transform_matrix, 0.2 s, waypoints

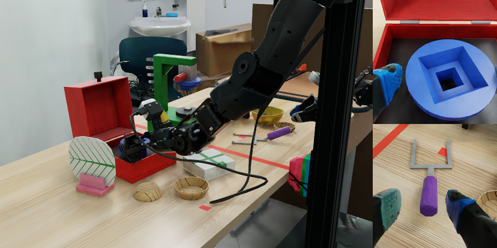R 164 -166 81, 81 43 -39, 46 -89 -1, 38. L 418 208 64, 94 -10 -32, -11 -99 0, 79. Camera -266 912 470, 56 -75 -34, -80 -60 -1
right matrix: 0.350 0.464 0.814 0.164 0.171 -0.886 0.431 -0.166 0.921 -0.012 -0.389 0.081; gripper: 0.038
left matrix: 0.316 -0.105 0.943 0.418 -0.030 -0.994 -0.101 0.208 0.948 0.004 -0.317 0.064; gripper: 0.079

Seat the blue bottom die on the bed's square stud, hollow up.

right matrix: 0.346 0.467 0.814 0.164 0.176 -0.884 0.433 -0.166 0.922 -0.006 -0.388 0.082
left matrix: 0.308 -0.117 0.944 0.418 -0.041 -0.993 -0.110 0.207 0.951 -0.004 -0.311 0.065; gripper: 0.033
